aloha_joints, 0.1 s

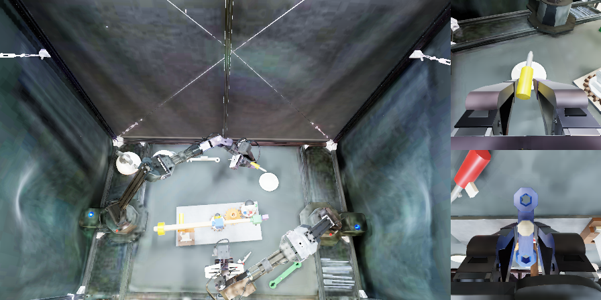R joints 31 42 -30 -29 94 120, -162 -2 77, 55 3 -83, -6 100 0, 17. L joints 37 45 -29 -63 54 86, 255 -139 126, -31 -80 -50, -93 36 0, 17. Camera -232 12 1256, 45 -1 -90, 1 -100 2
[0.648, 0.778, -0.511, -1.099, 0.944, 1.502, 0.28, 0.542, 0.727, -0.523, -0.508, 1.639, 2.098, 0.28]

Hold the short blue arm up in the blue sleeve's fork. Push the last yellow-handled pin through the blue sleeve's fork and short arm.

[0.643, 0.612, -0.459, -1.046, 1.181, 1.542, 0.00, 0.602, 0.828, -0.579, -0.888, 1.839, 2.097, 0.00]
